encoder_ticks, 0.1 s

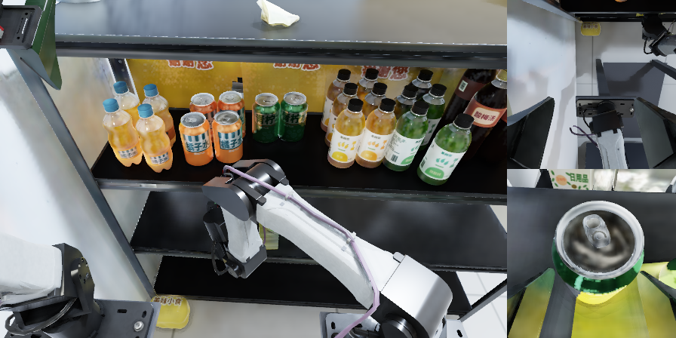R joints 49 181 81 76 47 15, 398 48 58, 96 -1 -27, 0 -100 3, 87. L joints 18 70 100 -93 8 16, 190 278 608, 46 0 -89, 1 -100 0, 87. Camera -139 -32 790, 71 4 -71, 6 -100 0
2605,4103,2973,2916,2584,2223,87,2253,2850,3185,993,2141,2226,87

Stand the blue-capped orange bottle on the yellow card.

2668,4079,2892,2947,2648,2269,87,2253,2850,3185,993,2141,2226,87
